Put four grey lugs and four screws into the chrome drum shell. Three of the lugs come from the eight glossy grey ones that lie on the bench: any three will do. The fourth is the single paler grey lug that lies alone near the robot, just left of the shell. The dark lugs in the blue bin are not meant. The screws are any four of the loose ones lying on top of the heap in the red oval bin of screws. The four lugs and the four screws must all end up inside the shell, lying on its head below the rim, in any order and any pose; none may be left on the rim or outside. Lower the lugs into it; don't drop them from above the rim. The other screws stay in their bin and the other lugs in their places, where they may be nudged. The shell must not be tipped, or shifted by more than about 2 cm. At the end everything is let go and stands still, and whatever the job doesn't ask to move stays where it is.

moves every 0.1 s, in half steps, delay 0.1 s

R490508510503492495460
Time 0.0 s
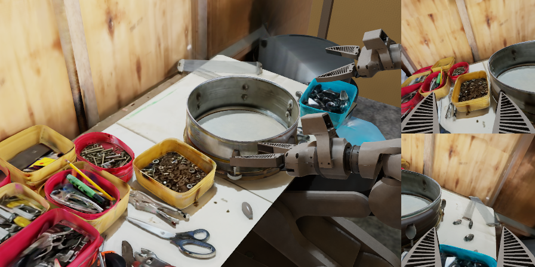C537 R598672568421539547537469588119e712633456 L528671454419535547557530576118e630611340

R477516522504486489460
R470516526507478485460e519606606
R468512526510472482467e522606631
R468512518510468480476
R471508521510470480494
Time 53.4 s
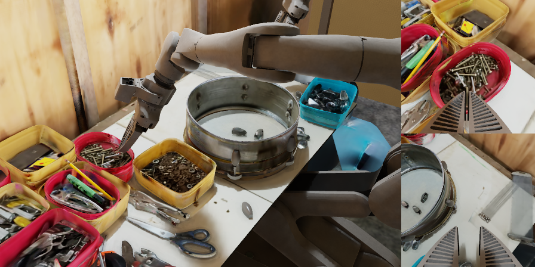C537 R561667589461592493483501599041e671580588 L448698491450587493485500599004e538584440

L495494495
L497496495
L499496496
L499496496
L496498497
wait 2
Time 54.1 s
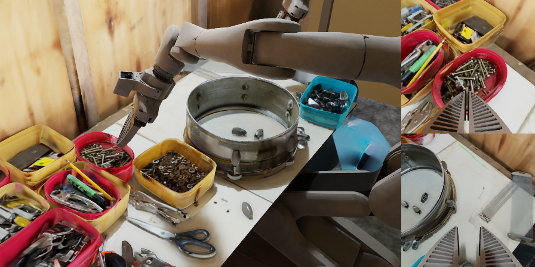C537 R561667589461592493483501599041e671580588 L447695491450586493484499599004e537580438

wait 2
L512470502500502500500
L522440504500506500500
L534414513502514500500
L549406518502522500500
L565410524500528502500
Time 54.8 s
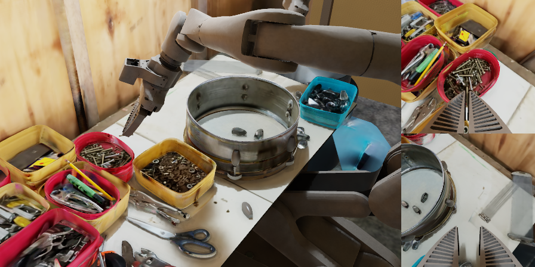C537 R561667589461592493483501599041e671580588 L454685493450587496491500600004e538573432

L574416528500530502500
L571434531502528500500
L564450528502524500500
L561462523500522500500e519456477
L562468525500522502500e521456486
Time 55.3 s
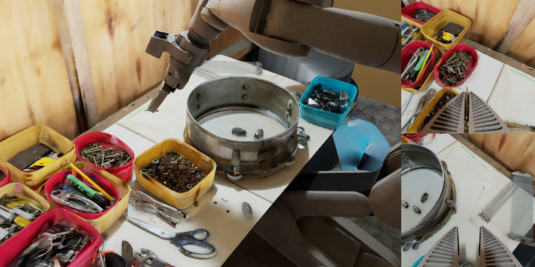C537 R561667589461592493483501599041e671580588 L472670498451587507515501599004e541559421

L564470534502522502500
L566476534502522500500
L565488532502520500500
L564496534502518502500e515472505
L566500536502518502500e518470514
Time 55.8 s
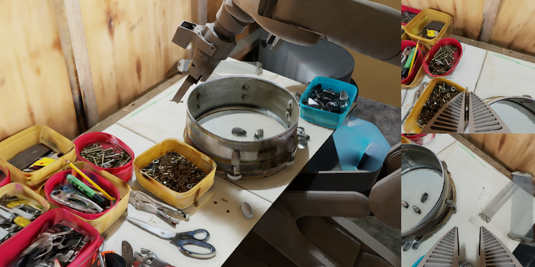C537 R561667589461592493483501599041e671580588 L489667505453587516532500595004e544553419

L564508538502516502500
L560522535502514500500
L559532533500514500500
L551544531500514500500e501502535
L544554532502512500500e499506543
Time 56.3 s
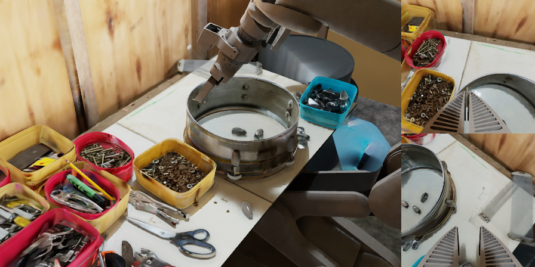C537 R561667589461592493483501599041e671580588 L503672512455587521542500591004e546551423

L539556529502510502500
L533562527500510500500
L526570522500508500500
L520572521500506500500
L516576520
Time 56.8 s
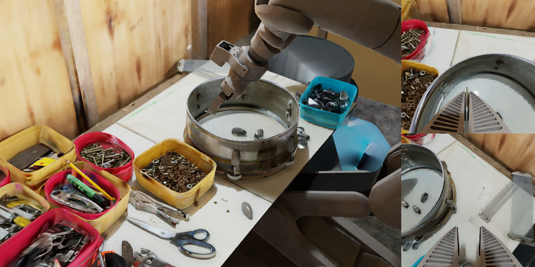C537 R561667589461592493483501599041e671580588 L510687518456586524548500587004e544556433

L509576518500504500500
L505572515
L504548511502504500500
L502538509e503516525
L498536510e505512527
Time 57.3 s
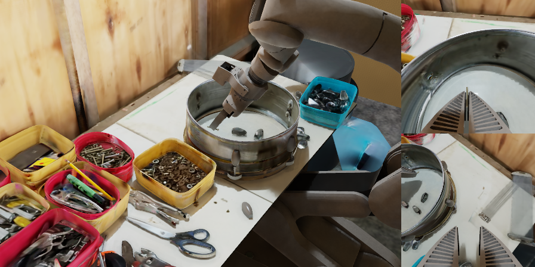C537 R561667589461592493483501599041e671580588 L512703520456586525551500586004e542566441

L500530512
L500528508
L501524506
L499518506
L499514506
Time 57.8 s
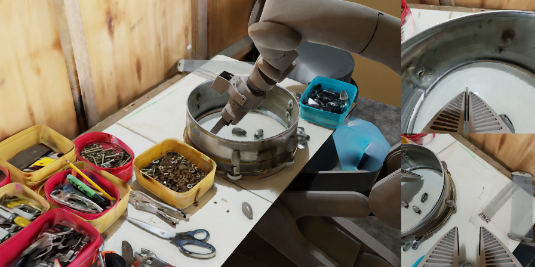C537 R561667589461592493483501599041e671580588 L511710521456586525550500586004e542570445

L498512508
L498512508
L498510508
L501510506e506502511
L501508506e506498511
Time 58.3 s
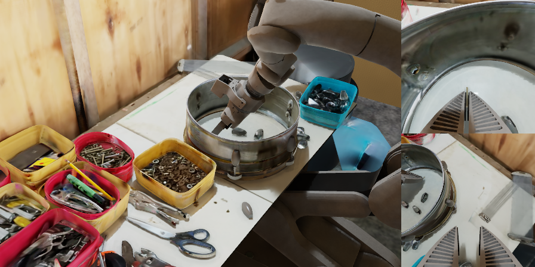C537 R561667589461592493483501599041e671580588 L511713521456586525551500586004e542571446

L501502506
L496496507
L497496505
L499498504
hold
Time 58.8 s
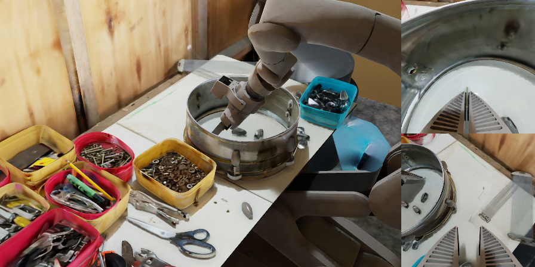C537 R561667589461592493483501599041e671580588 L511713522456586526551500586004e543572448

hold
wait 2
L500500500500500500515
L500500500500500500515
L500500500500500500510
hold
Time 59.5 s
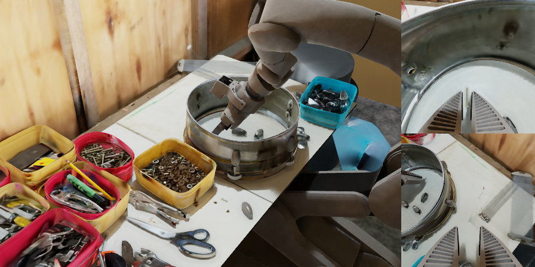C537 R561667589461592493483501599041e671580588 L511713522456586526551500586017e543571447

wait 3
L503466496
L507434493
L500400488
L495384483500496502500
L478380479500494502500
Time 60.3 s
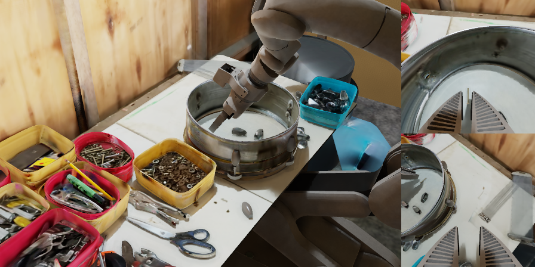C537 R561667589461592493483501599041e671580588 L512700520456586526551500586017e544562442

L468382475500492502500e511442427
L445392468502490502500e508456424
L433408460502488502500
L428432461500486502500
L431454467500486502500
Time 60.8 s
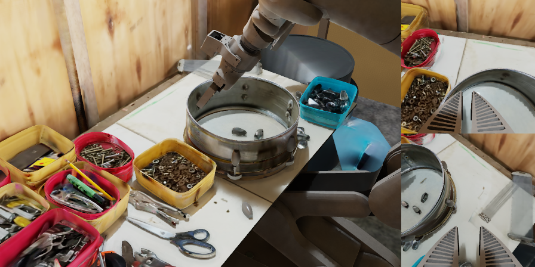C537 R561667589461592493483501599041e671580588 L501674513453585523544500590017e547549427

L435470468500488502500
L456480477500492500500
L453490478500490500500
L440496473500488502500
L433500470500486502500
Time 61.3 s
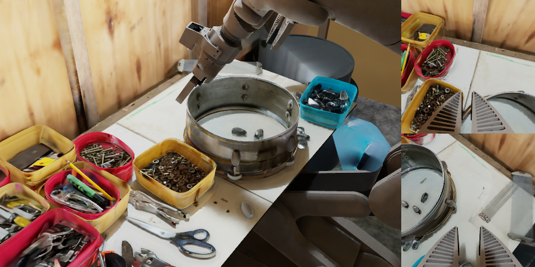C537 R561667589461592493483501599041e671580588 L487668507450585518535500594017e548548423

L455504479498490500500
L455512480498488500500
L446518476498486500500
L436522472500484500500
L457518479500490500500
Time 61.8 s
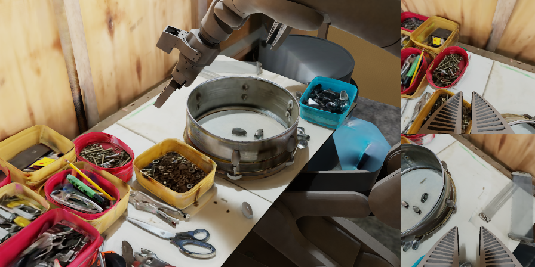C537 R561667589461592493483501599041e671580588 L471669501447584512522500598017e546551426

L461526482498490498500
L449534481498486500500
L441540480500484500500
L464530486500490500500e484536509
L466536487500490500500e482542509
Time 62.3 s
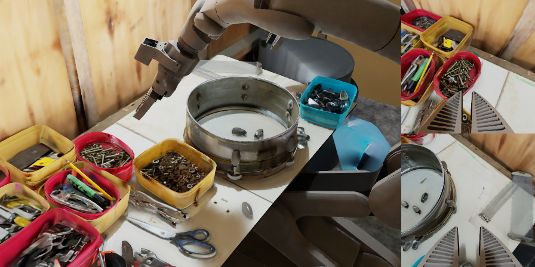C537 R561667589461592493483501599041e671580588 L460675497446584507512500599017e543557430

L455552479498488500500
L450558475498488500500
L469540490498492500500
L481538494
L488540498e489538506
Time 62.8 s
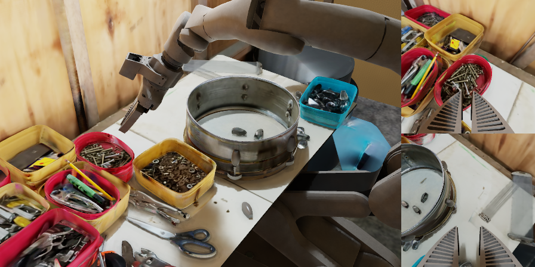C537 R561667589461592493483501599041e671580588 L450684494445583502503500600017e540567434

L491540496e487538501
L491538486498498498500
L492530490
L494522499
L496518499
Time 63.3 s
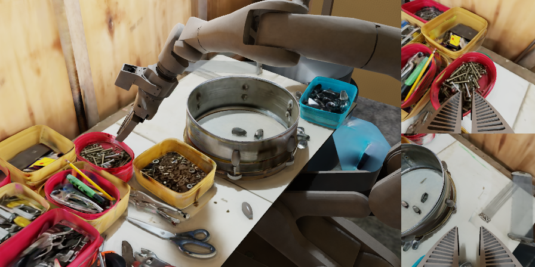C537 R561667589461592493483501599041e671580588 L447691493446584501502500600017e538573436

L496514499
L496514499
L496514499498500500500
L496514497
L498510500e495516495
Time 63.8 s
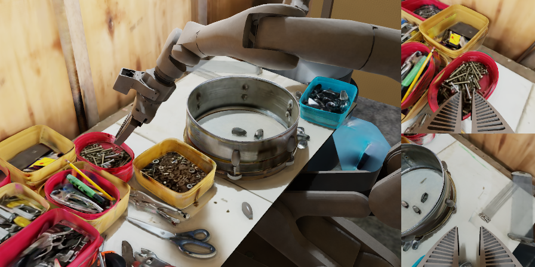C537 R561667589461592493483501599041e671580588 L445694493446584501502501600017e538575437

L500506500e495512493
L502510488
L502506490
L501504494
L499504494
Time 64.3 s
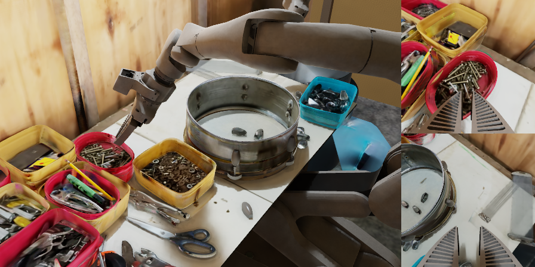C537 R561667589461592493483501599041e671580588 L445694494446584501502500600017e538577437

L499504496
hold
hold
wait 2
L498504500500498500500
L496506501
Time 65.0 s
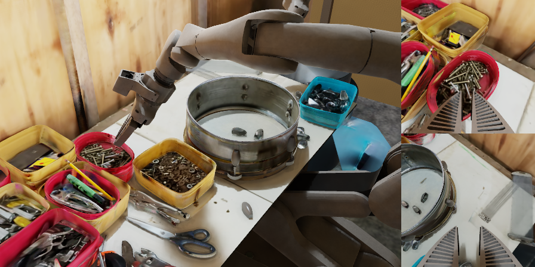C537 R561667589461592493483501599041e671580588 L445695493446584501502501600017e538577437

L495508503502496500500
L495510505
L494510507
L496510507502498500500
L498510510
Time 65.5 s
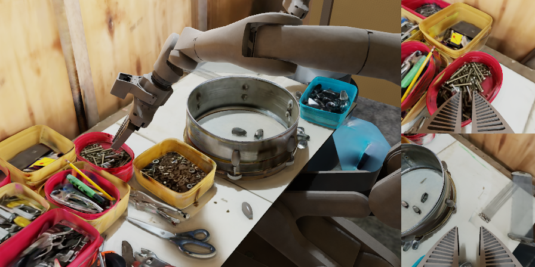C537 R561667589461592493483501599041e671580588 L443697492445584499500501600017e538580439

L496510509502496500500
L496508509
L499506506
L499506506
L499510506
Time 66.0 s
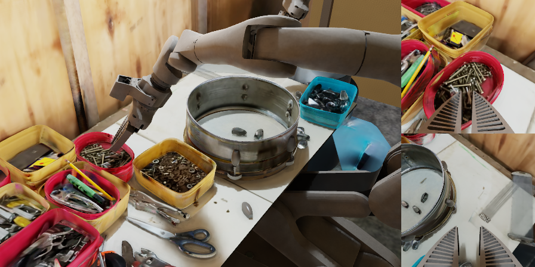C537 R561667589461592493483501599041e671580588 L442699493445583498498501600017e538582441

L498512508
L500512508502498498500
L500512508
L500512508e498518502
L500512508e498518500
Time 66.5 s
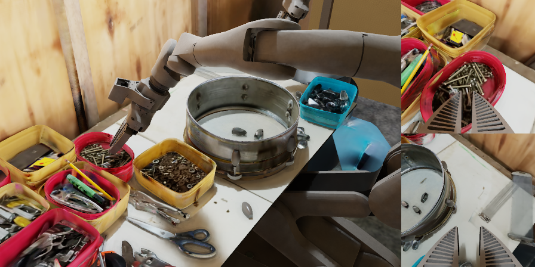C537 R561667589461592493483501599041e671580588 L441701494445583498497501600017e538584443

L498516498
L496514497
L497510504500498500500
L498510508
L498512508
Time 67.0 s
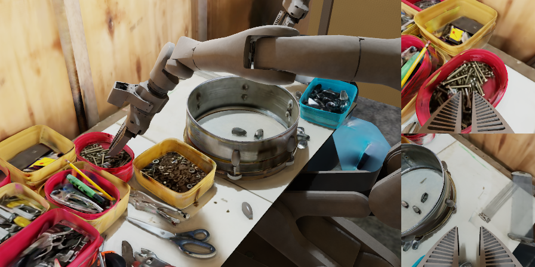C537 R561667589461592493483501599041e671580588 L440704493445583497496501600017e539588445

L499512506
L500512508
L502512509
L503512507
L503510507
